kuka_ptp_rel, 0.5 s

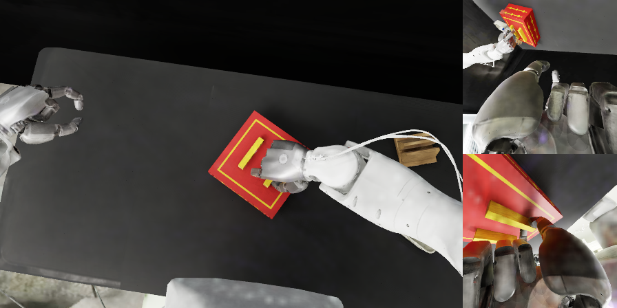R joints 100 -23 -42 80 -103 -17 22, 390 -19 95, -11 9 -99, -47 -88 -3, 12, tips -45 -84 192, -42 -103 193, -26 -77 96, -8 -80 90, 10 -87 79. L joints -3 -65 103 92 -93 23 16, 433 391 240, 18 -62 -77, 96 29 0, 16, tips -44 83 191, -43 106 191, -25 79 99, -6 81 93, 14 87 84. Camera 257 46 1030, 19 3 -98, 18 -98 0

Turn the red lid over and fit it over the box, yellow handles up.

R: GRIP(26.5)
R: SET_thumb({thumb_x -2.8, thumb_y 5.4, thumb_z 2.5})
R: SET_index({index_x -1.9, index_y -4.9, index_z 2.0})
L: GRIP(17.8)
